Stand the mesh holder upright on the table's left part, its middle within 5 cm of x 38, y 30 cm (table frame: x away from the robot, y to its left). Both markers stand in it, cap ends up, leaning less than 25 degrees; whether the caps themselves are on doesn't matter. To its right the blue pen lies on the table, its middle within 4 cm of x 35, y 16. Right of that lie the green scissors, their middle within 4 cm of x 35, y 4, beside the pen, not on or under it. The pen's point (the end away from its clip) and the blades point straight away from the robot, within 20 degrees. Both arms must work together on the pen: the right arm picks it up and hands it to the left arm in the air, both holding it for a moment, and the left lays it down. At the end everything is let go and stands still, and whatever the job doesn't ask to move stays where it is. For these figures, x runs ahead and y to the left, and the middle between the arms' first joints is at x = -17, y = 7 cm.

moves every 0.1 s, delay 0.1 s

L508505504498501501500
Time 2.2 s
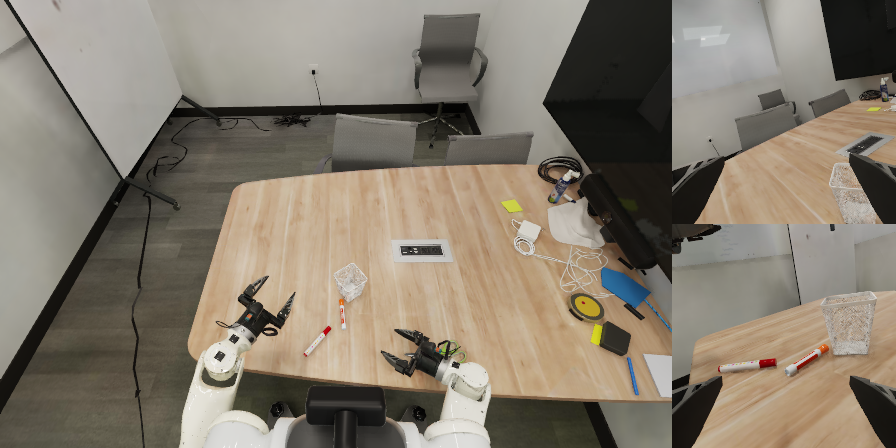C548 R541774362416512553554520582089e559752261 L459722386549504587584524451090e416739255

L515511508495502503500
L529520515491504506488
L540526520488506507488
L548529523487508508485
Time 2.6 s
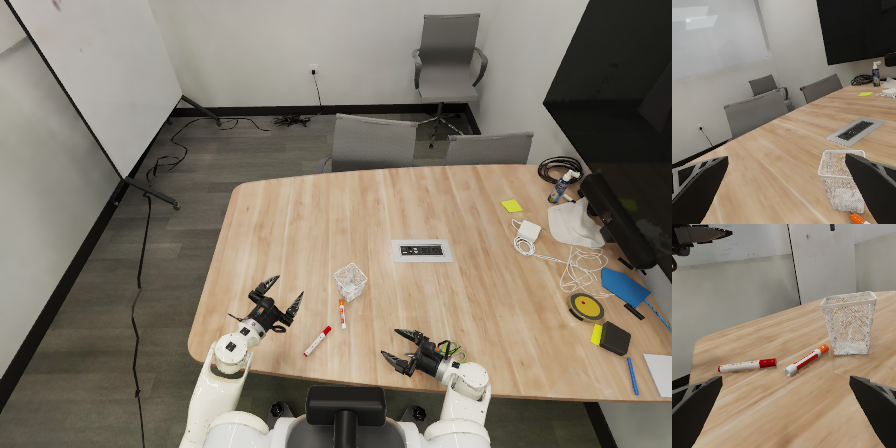C548 R541774362416512553554520582089e559752261 L468729390552516584580524446081e415739263

L551532525486508510490
L552533526485508510486
L553532526484508509490
L553533526484508509486
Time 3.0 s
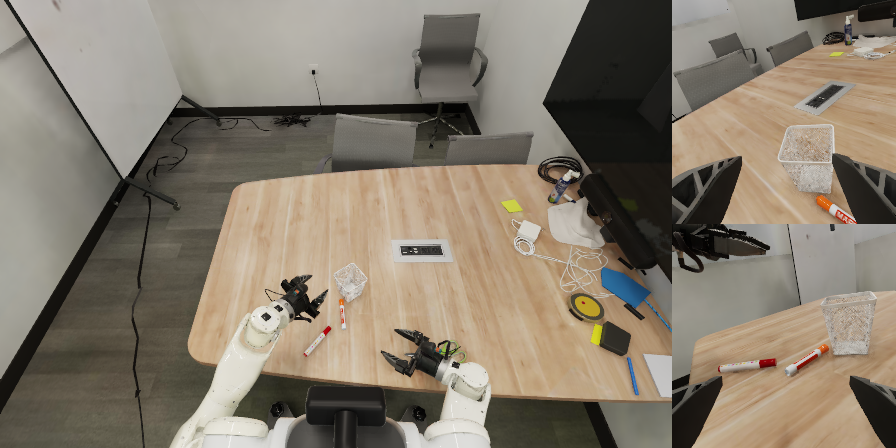C548 R541774362416512553554520582089e559752261 L488743400556542572570522432063e418740287

L553532527485508510490
L549531525486507509487
L546529523487506508491
L533523516490505506492
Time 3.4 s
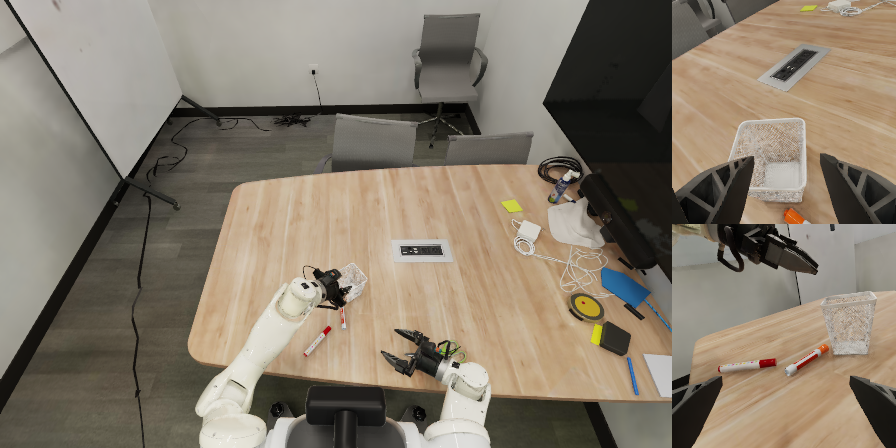C548 R541774362416512553554520582089e559752261 L510756409555563555560515421045e430737311

L522515511493503505500
L509508506497501503500
L504502502
hold
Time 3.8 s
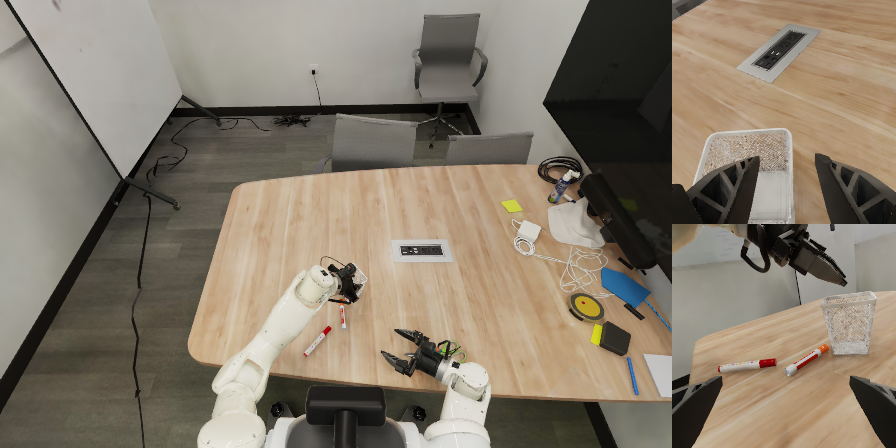C548 R541774362416512553554520582089e559752261 L518762413554570547556512418039e438732320

hold
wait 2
L502507501
L504513502
L506521502499499500494
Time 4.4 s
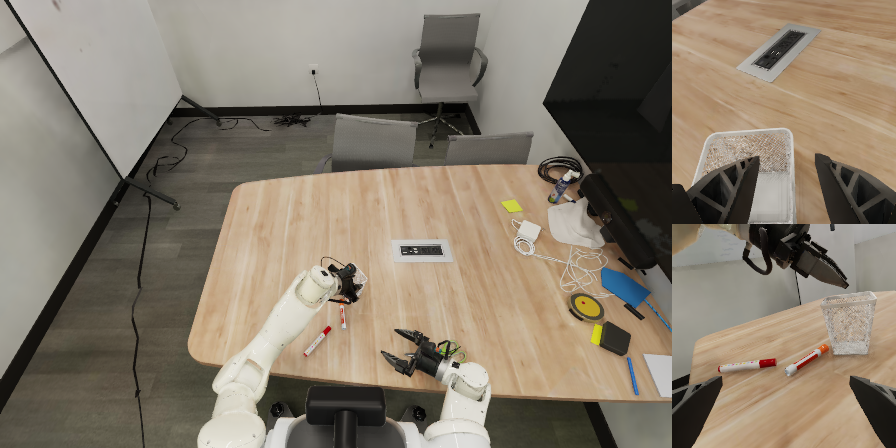C548 R541774362416512553554520582089e559752261 L518763413554570547556513418039e439733320

L506525503499499500494
L505522502
L503518502
L502513501
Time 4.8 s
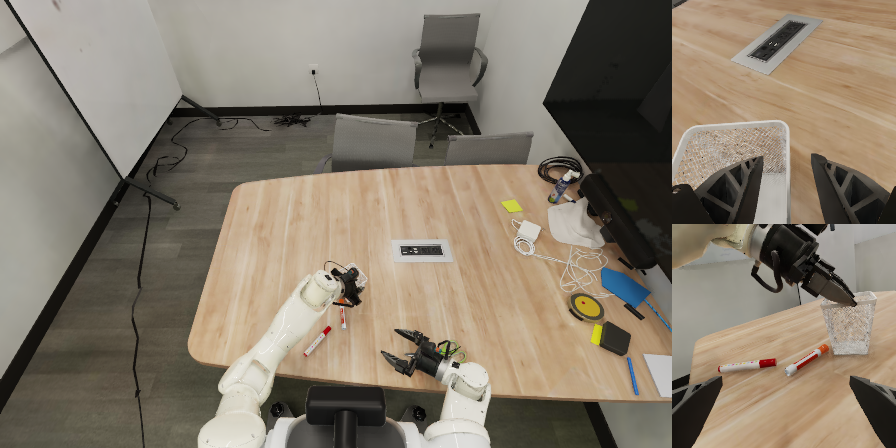C548 R541774362416512553554520582089e559752261 L520771415553570548556512418034e442734320

L501510500
L501506500
L501503499
hold
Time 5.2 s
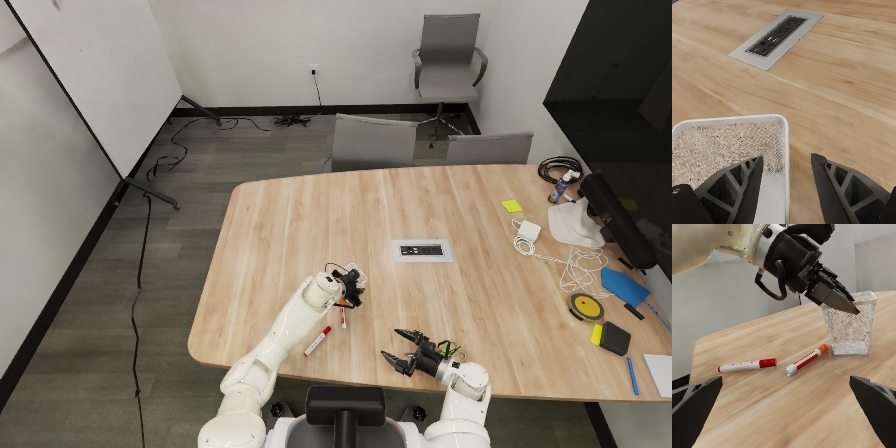C548 R541774362416512553554520582089e559752261 L521774415553570547557512418034e443734320

hold
hold
hold
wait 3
L500500500500500500465
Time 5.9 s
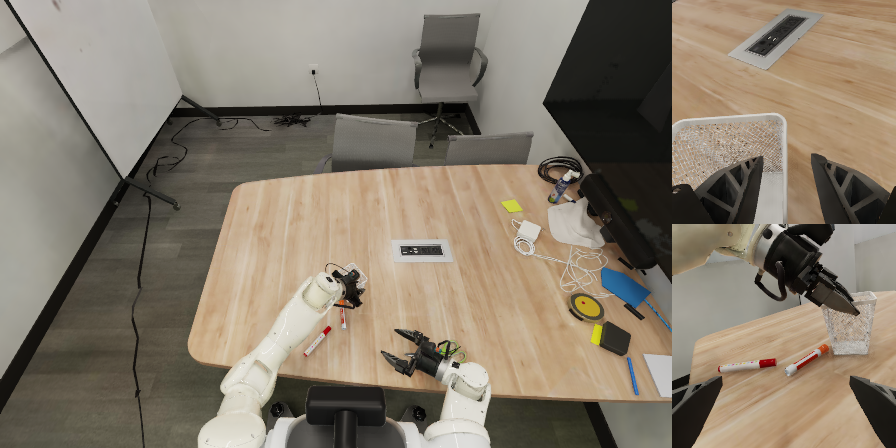C548 R541774362416512553554520582089e559752261 L521774415553570547557512418034e443734320

L500500500500500500465
L500500500500500500481
hold
hold
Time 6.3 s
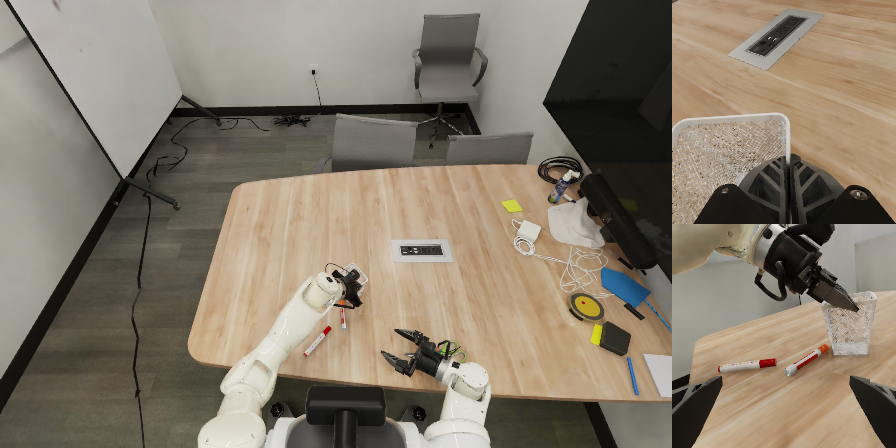C548 R541774362416512553554520582089e559752261 L521774415553570548557512419002e443734320

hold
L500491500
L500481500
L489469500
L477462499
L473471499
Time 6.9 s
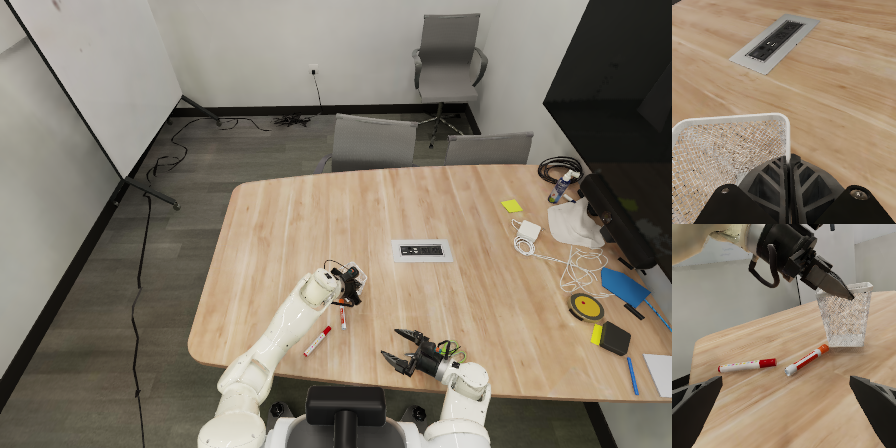C548 R541774362416512553554520582089e559752261 L518767413553571546556511418002e440733320

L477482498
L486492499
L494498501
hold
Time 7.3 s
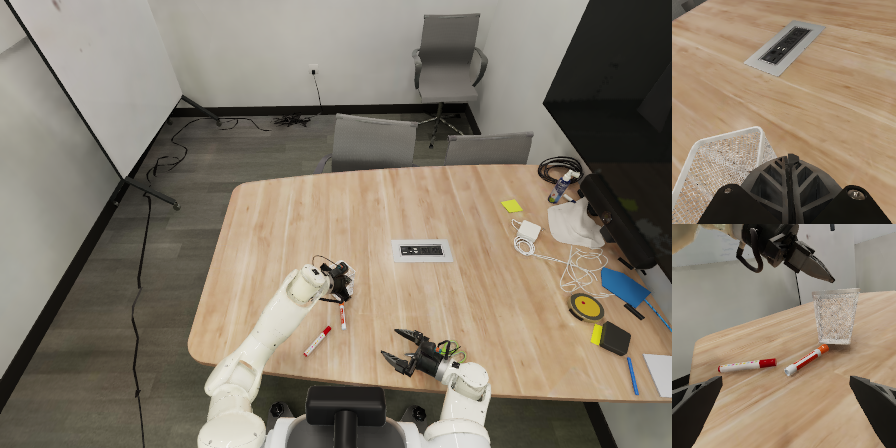C548 R541774362416512553554520582089e559752261 L511761413553570547556512418000e434732319

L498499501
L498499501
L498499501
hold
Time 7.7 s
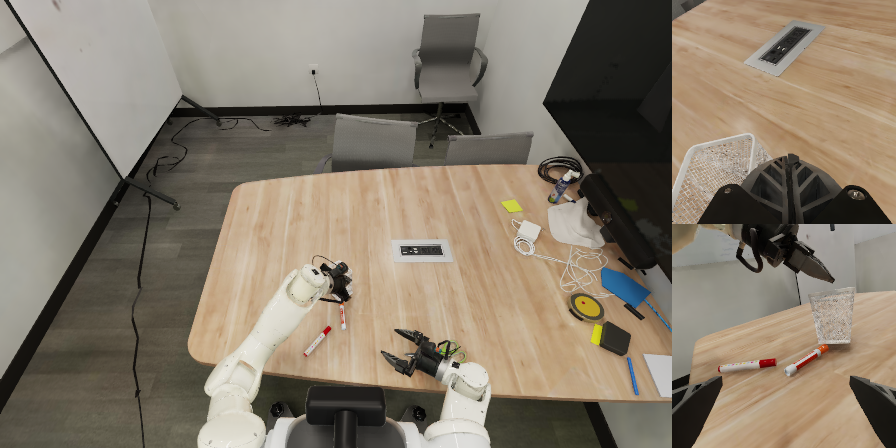C548 R541774362416512553554520582089e559752261 L511761413553570547556512418000e434731320

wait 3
L498499502497500500514
L496499504494501499508
L492498508489501498516
L488499511484500498512
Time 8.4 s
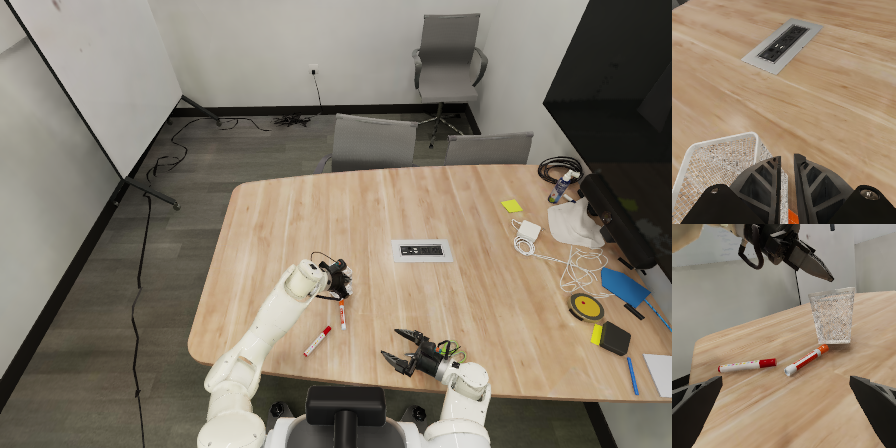C548 R541774362416512553554520582089e559752261 L510760414555573541556505417010e434728323

L486497514484500499522
L488497513484500499516
L490499510487500499514
L493499507491500500507
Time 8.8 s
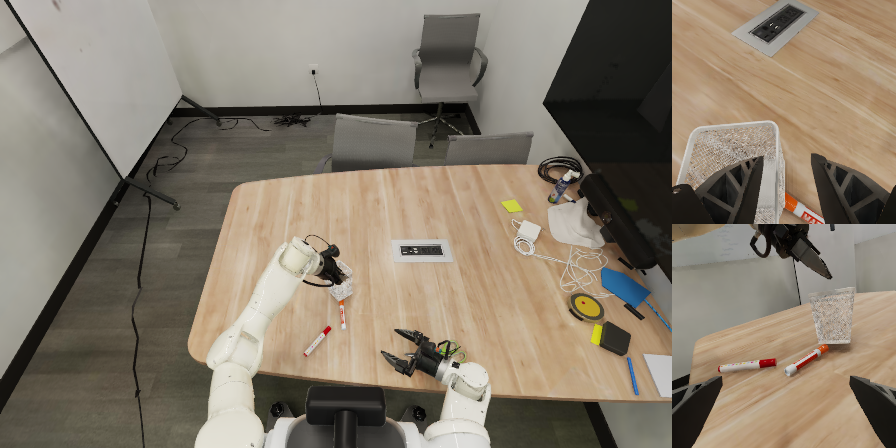C548 R541774362416512553554520582089e559752261 L505759418557579523555484418036e436717332

L497501503496500500500
hold
hold
hold
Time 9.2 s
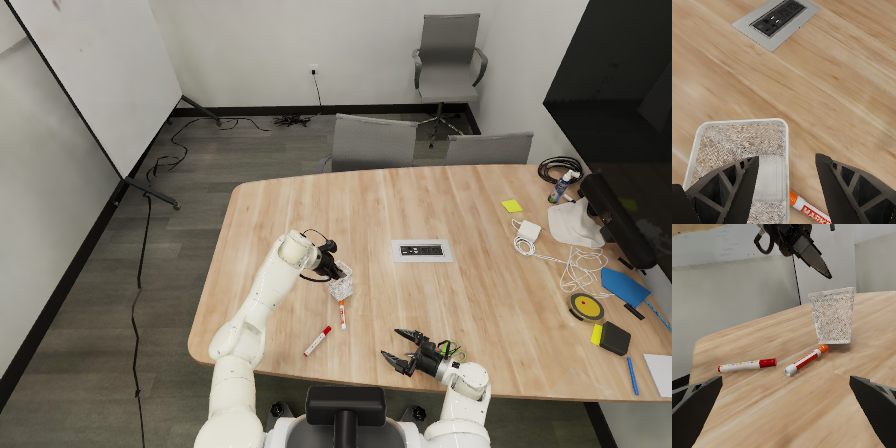C548 R541774362416512553554520582089e559752261 L504759420557580519555480419040e438713335

hold
L503508499500499501500
L505514499501499501500
L507518498501500501495
L508520499501500501495
L506518499
